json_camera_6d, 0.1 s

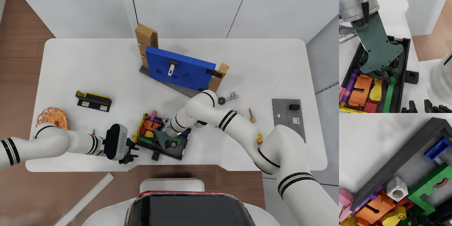R -50 116 832, -44 44 78, 44 86 -24, 12. L -128 145 781, 49 26 83, -8 96 -26, 19. Camera 872, 1 -25 -97
{"right": {"position": [-0.050, 0.116, 0.832], "rotation": [0.782, -0.240, 0.575, 0.442, 0.865, -0.239], "gripper": 0.012}, "left": {"position": [-0.128, 0.145, 0.781], "rotation": [0.870, -0.059, -0.490, -0.079, 0.963, -0.257], "gripper": 0.019}}

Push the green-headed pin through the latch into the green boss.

{"right": {"position": [-0.050, 0.115, 0.832], "rotation": [0.787, -0.242, 0.568, 0.441, 0.864, -0.243], "gripper": 0.024}, "left": {"position": [-0.129, 0.145, 0.781], "rotation": [0.871, -0.058, -0.489, -0.079, 0.963, -0.257], "gripper": 0.018}}
